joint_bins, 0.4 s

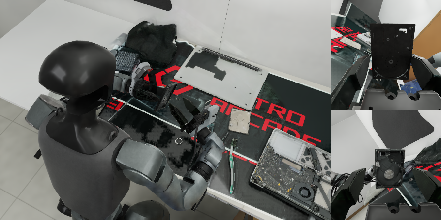R joints -21 -25 -10 9 52 27 76, 276 -99 144, 37 88 31, 81 -14 -57, 82. L joints -46 22 -15 18 -46 39 -67, 283 -38 134, -1 -99 14, -82 8 56, 70. Camera -205 -305 864, 50 26 -82, 47 -88 0

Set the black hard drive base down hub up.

129 128 130 128 130 125 126 255 127 128 128 130 128 128 127 183
